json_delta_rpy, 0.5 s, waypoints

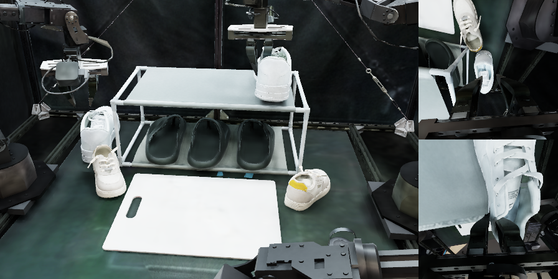R 215 -111 256, -1 -4 -100, -11 -99 4, 6. L 160 332 177, 9 5 -99, -26 97 3, 34. Camera -745 -72 582, 88 8 -48, 9 -100 1

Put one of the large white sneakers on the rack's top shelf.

{"right": {"position": {"x": -8.1, "y": 0.1, "z": -7.9}, "rotation": {"roll": -0.5, "pitch": -0.1, "yaw": 0.8}, "grip": 0.40}, "left": {"position": {"x": 47.5, "y": 19.4, "z": -7.3}, "rotation": {"roll": 3.9, "pitch": 7.1, "yaw": 5.6}, "grip": 0.57}}
